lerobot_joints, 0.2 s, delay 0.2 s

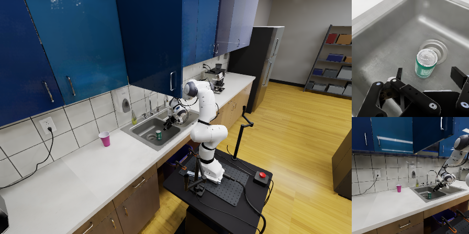R joints -45 29 16 -123 72 141 44, 570 -179 32, 54 48 -69, 65 -76 -2, 87. Camera -358 853 977, 52 -69 -51, -80 -60 0
{"j1.pos": -44.5, "j2.pos": 28.7, "j3.pos": 16.2, "j4.pos": -123.5, "j5.pos": 72.2, "j6.pos": 141.5, "j7.pos": 43.7, "grip.pos": 100}

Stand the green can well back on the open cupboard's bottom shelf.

{"j1.pos": -44.5, "j2.pos": 29.6, "j3.pos": 16.5, "j4.pos": -122.9, "j5.pos": 70.2, "j6.pos": 141.5, "j7.pos": 42.0, "grip.pos": 100}
